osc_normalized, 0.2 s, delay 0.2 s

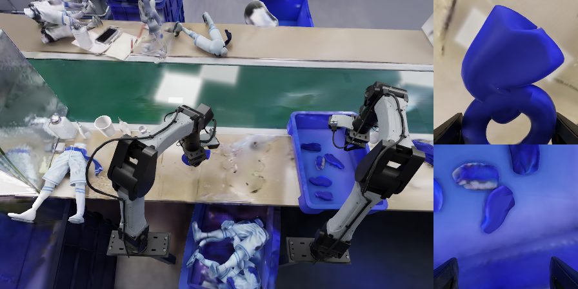R 368 -435 152, -2 1 -100, 96 -29 -2, 70. L 311 145 85, -5 4 -100, -88 -48 3, 67. Camera -107 48 922, 50 1 -87, 3 -100 1

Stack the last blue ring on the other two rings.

[0.000, 0.000, 0.000, 0.000, 0.000, 0.000, -0.43, -0.023, 0.157, 0.000, -0.002, -0.004, -0.050, 0.46]
